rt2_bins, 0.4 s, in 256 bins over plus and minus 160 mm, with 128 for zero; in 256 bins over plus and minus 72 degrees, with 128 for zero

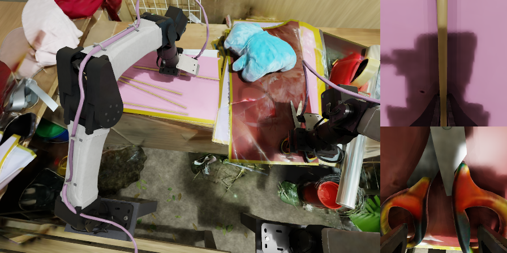R 258 -311 25, -1 0 -100, -4 -100 0, 61. L 517 130 41, 23 1 -97, -97 10 -23, 5. Camera 87 -12 585, 36 10 -93, 12 -99 -6

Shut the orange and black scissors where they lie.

0 128 128 128 128 128 128 85 128 128 128 128 128 128 255
